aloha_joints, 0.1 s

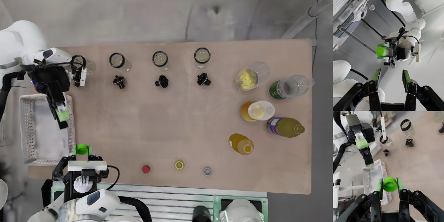R joints 16 -16 42 -130 -34 157 106, 345 116 290, 65 36 -67, -8 -84 -54, 31. L joints -12 36 10 -81 -70 34 -2, 428 159 312, -86 -49 15, 42 -52 74, 47. Camera 449 -206 852, 1 14 -99, 0 -99 -14
[-0.215, 0.621, 0.182, -1.408, -1.226, 0.589, -0.031, 0.58, 0.280, -0.286, 0.724, -2.273, -0.590, 2.735, 1.854, 0.38]

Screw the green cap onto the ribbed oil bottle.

[-0.205, 0.625, 0.154, -1.455, -1.316, 0.558, -0.111, 0.58, 0.216, -0.338, 0.754, -2.276, -0.685, 2.807, 1.928, 0.00]
